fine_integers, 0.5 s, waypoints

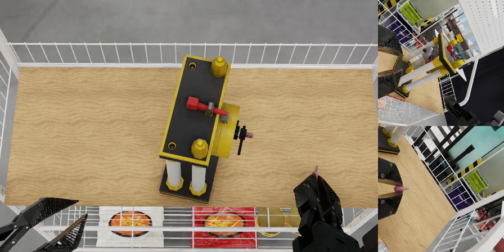R 492 -167 106, 87 -3 -49, -29 -83 -48, 8. L 423 194 186, 62 -76 -20, -75 -50 -43, 21. Camera 238 30 1025, 35 0 -94, 1 -100 0
49173,-16748,10635,-23791,7493,-14092,807,42260,19371,18641,17589,-13913,17956,2057

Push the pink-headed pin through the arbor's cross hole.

49008,-10643,13829,-18582,9781,-11204,220,42245,19392,18616,17584,-13911,17947,2080
